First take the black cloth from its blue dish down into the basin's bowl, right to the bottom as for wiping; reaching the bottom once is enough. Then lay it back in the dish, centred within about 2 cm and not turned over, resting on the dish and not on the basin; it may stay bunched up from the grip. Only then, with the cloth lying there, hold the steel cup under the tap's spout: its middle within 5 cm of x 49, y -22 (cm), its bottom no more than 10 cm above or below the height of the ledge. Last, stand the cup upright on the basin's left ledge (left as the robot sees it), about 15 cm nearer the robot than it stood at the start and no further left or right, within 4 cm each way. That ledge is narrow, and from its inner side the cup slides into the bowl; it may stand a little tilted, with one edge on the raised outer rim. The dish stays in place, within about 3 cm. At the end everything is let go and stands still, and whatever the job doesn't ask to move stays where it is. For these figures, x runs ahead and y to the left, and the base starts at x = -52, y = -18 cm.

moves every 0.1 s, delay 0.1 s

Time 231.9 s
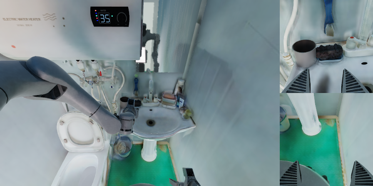C533 R567713320501588548600499499119e555597207 L486631408501551586595526484073e443518324 E500533

L506489505502529547500
L506491504502529547500
L507493503503529547500e562477483
L506494502503529547500e559485480
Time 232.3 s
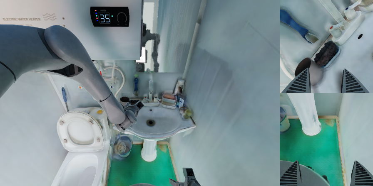C533 R567713320501587548600500499119e555597207 L486629409500551586546576454073e464505321 E500533

L508495501502529547500
L504496501501517528500
L505496501501505509500e506499497
L501498501e495500502
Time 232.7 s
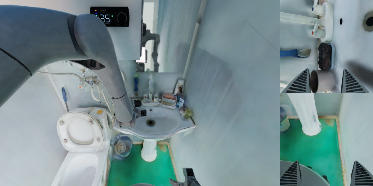C533 R567713320501587548600500499119e555597207 L488628409501551586498586449073e479502316 E500533

hold
hold
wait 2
L502503499499501499500e497500501
L509510497495501497500e492500503
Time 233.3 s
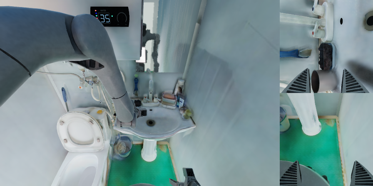C533 R567713320501587548600500499119e555597207 L488628410501551586498586449073e477502316 E500533

L517520493490501495500e486500506
L524524491488501493500e480501508
L525525490485501492500e474502510
L525523491483501492500e468502510
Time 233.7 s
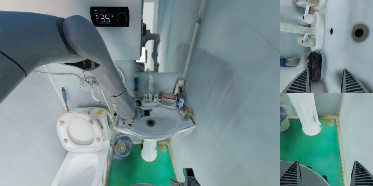C533 R567713320501587548600500499119e555597207 L501638405511567574505574433073e468502319 E500533

L520516495484501492500e464503510
L512511498484500492500e461504509
L503505501484498492500e459505507
L492499506486497493500e458506505
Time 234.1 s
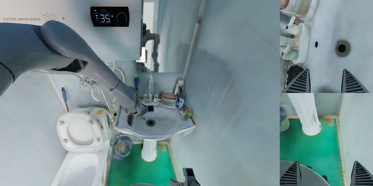C533 R567713320501587548600500499119e555597207 L508642404520579558511558419073e455504322 E500533

L481496509487496494500e459507502
L474495509488495495500e462507500
L470494509490495496500e466506498
L470495507492495497500e472506498
